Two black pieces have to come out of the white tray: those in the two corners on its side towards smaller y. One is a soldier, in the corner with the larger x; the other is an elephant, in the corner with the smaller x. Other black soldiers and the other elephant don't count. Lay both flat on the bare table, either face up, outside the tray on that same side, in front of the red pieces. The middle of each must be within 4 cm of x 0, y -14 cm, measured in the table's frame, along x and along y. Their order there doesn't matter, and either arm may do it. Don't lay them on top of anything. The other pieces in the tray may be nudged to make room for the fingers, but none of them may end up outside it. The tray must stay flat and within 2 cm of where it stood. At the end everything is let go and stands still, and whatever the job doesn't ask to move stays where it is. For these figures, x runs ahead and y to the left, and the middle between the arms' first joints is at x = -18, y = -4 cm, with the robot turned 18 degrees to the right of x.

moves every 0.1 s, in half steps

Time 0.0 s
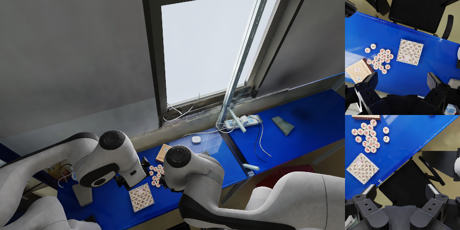C552 R501696300499600500594501465085e612611257 L457692313502600502420503440085e360610242

R506498499 L500526504500504500460
R512496500 L499554509499508502460
R522494500 L500576514499506502460
R528492501 L502574515500506500460
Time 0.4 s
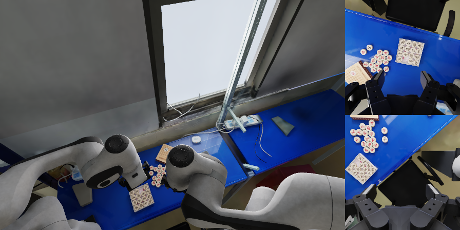C552 R504695300499600500594501465085e615613256 L457703315501600501417502444058e364609245

R531492501 L500564514501506498460
R533492500 L499566513500506500460
R538490500 L499570516500506500460
R540490500 L502570515500506500466
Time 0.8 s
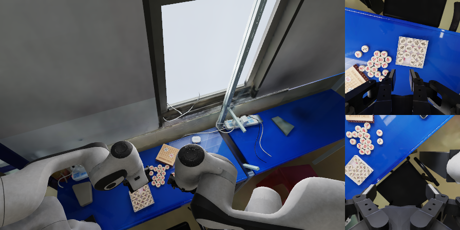C552 R511693300499600500594501465085e621617254 L457717317501600501415502448020e370605250

R542488501 L500568514500506500475
R543488499 L499568513499504502484
R545488500 L499568516500504500494
R543488499 L499568516502506501500
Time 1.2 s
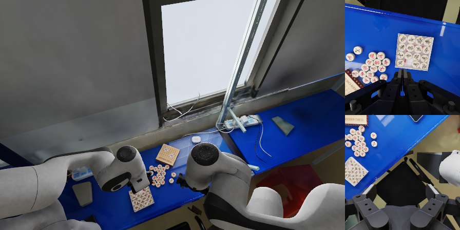C552 R520690299499600500594501465085e629624250 L456732320501600501413501451001e380603259

R540490500 L499568513502506501500
R538490500 L500568514500506500500
R534492503 L501568517500506500499
R528494501 L499560513
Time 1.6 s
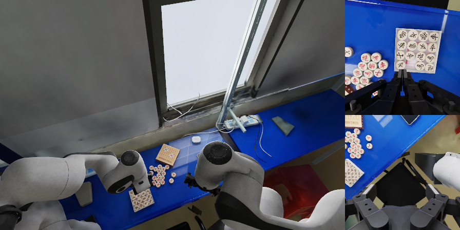C552 R527688299499600500594501465085e635630247 L455746322500600501411500455001e392602269

R521496501 L502550508500504500499
R516496501 L504538509
R511496502 L502524508
R508498503 L503520507500502500499
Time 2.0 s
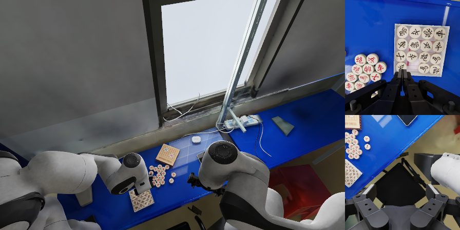C552 R529687299499600500594501465085e636633246 L455753324500600501410500456001e400604275

R506500502 L502518504500504500499
R506500502 L502522504
R506498502 L502520504
R506498502 L501516506500502500499
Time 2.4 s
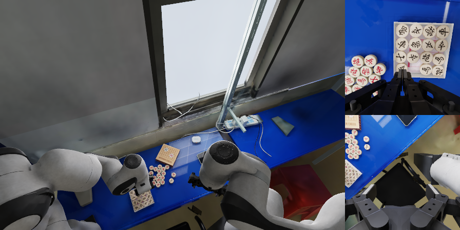C552 R530687299499600500594501465085e637633245 L456756324500600501409500458001e404605278

R506500502 L500514504
R506500502 L501514503499502502499
R505500503 L501514503
R503498502 L502508504
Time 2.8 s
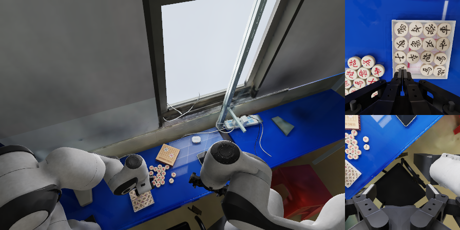C552 R531687299499600500594501465085e637634245 L455759325499600501409499459001e407606280

L503504502
hold
hold
L502512501
L503524499
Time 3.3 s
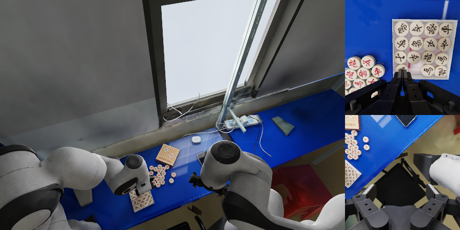C552 R531687299499600500594501465085e637634245 L455761325499600500409499459001e408606281

L503526499
L504518500
L503508502
L502506501
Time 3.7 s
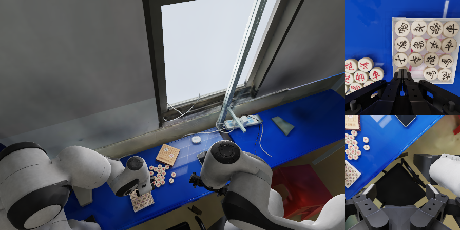C552 R531687299499600500594501465085e637634245 L456764325499600501409499459001e411608283

L500508500
L502508501
L494506498
L488506497
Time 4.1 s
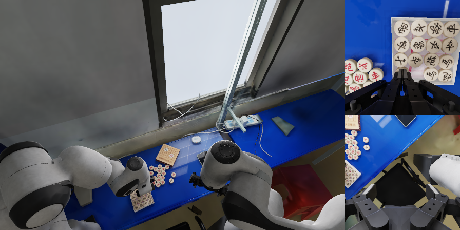C552 R531687299499600500594501465085e637634245 L456764325499600501409499459001e412608284

L478506493
L472504492
L475506491
L484506492
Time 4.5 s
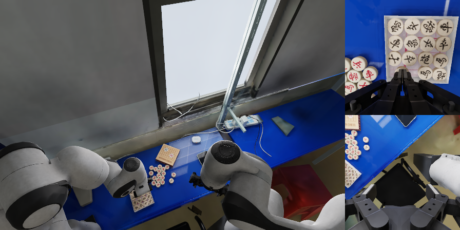C552 R531687299499600500594501465085e637634245 L453764324499600501409500459001e410607283

L488506492
L488498492
L488492492
L497492498497502501532
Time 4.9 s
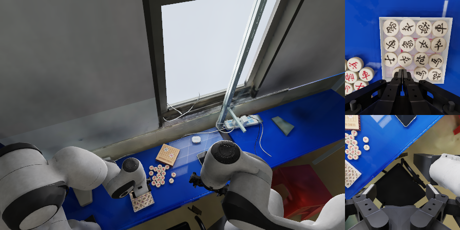C552 R531687299499600500594501465085e637634245 L451764323499600500409499459003e409607282

L510494506500500500532
L507500504500500500528
L503502499500500500519
L498502499500500500511
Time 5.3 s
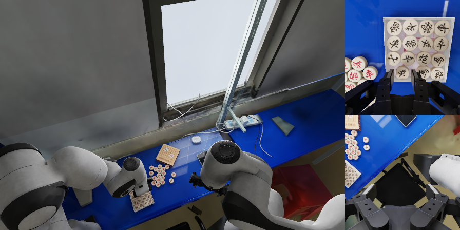C552 R531687299499600500594501465085e637634245 L452763324499600500409499459032e409607282

hold
hold
hold
L500504500
L502506501
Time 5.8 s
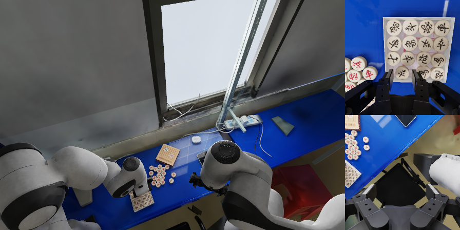C552 R531687299499600500594501465085e637634245 L452763324499600500409499460033e409607282

L502510501
L501510503
L501508503
L502506501
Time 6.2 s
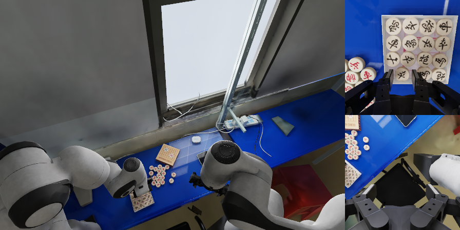C552 R531687299499600500594501465085e637634245 L452765324499600501409499460033e411608284

L503502499500500500467
L500502500500500500467
L500500500500500500471
L500500500500500500476
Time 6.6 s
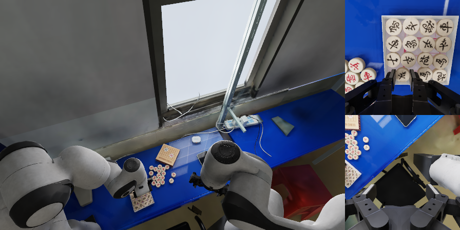C552 R531687299499600500594501465085e637634245 L452765324499600501408500460024e411607284

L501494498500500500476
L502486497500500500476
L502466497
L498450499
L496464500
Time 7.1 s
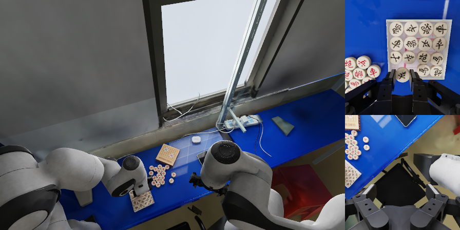C552 R531687299499600500594501465085e637634245 L453759324500600501408500460022e406605280

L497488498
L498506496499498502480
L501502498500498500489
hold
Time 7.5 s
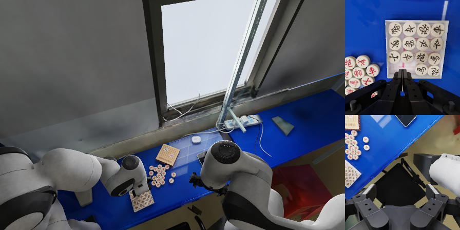C552 R531687299499600500594501465085e637634245 L452759323499600500409499459001e404605279

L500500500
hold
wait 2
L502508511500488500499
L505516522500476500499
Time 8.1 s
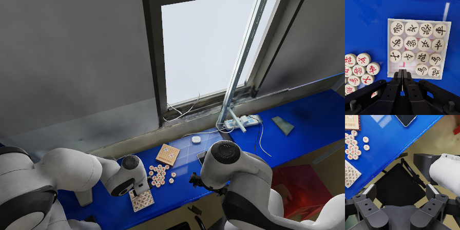C552 R531687299499600500594501465085e637634245 L453759324499600500412500453001e405605279

L504520527500474500499
L500518522500476500499
L495508516500488500499
L491502513
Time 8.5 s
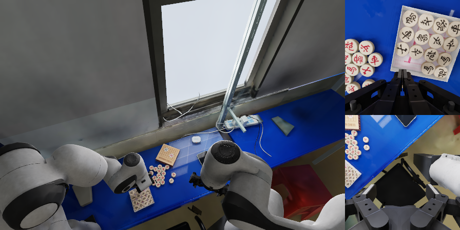C552 R531687299499600500594501465085e637634245 L452762328499600500418500442001e409607283

L490500515
L489500514
L490498515
L490498515
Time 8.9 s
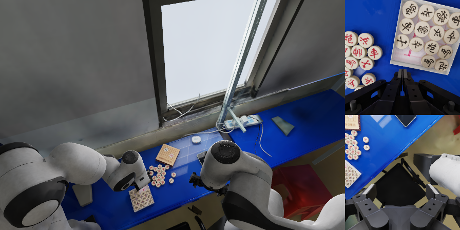C552 R531687299499600500594501465085e637634245 L450762331499600501418500442001e408607284

L490496515
L489496514
L490496512
L491494511498500499540
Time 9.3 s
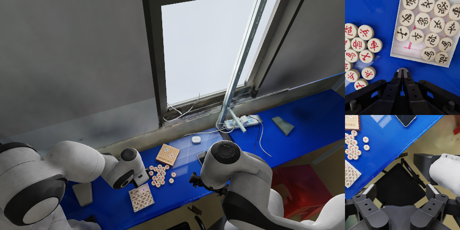C552 R531687299499600500594501465085e637634245 L448761334499600500418500442003e407607284

L492494512498500499540
L492494512500500500540
L494496510500500500531
L495498504499500502523
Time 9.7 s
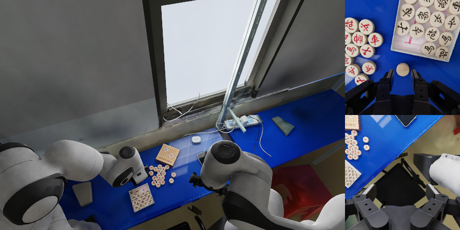C552 R531687299499600500594501465085e637634245 L447760336500600500419500442035e406606284

L497500501499502502514
L500500500500502500505
hold
hold
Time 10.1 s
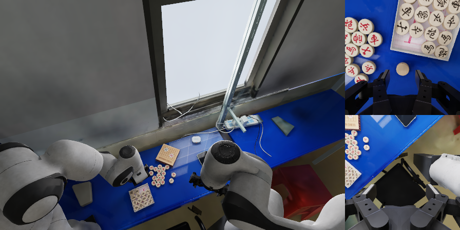C552 R531687299499600500594501465085e637634245 L447760336499600500418499443045e406606284

hold
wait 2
L500514500
L501528498
L503532499
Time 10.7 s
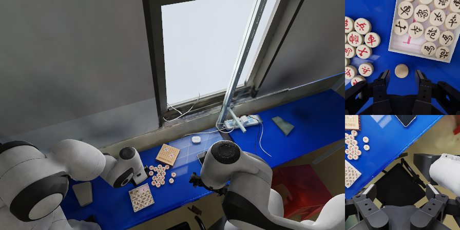C552 R531687299499600500594501465085e637634245 L446762336499600500418500443045e408607286

L503524502
L502512504
L501514503
L502510501500500500460
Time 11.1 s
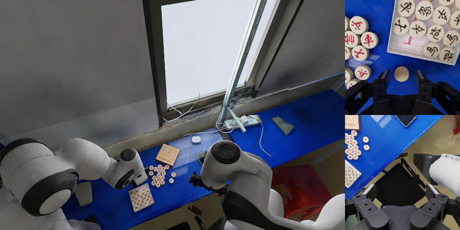C552 R531687299499600500594501465085e637634245 L447766336499600500418500443045e411609289

L503506502500500500460
L502500501500500500460
L502500501500500500468
L500502500500500500476
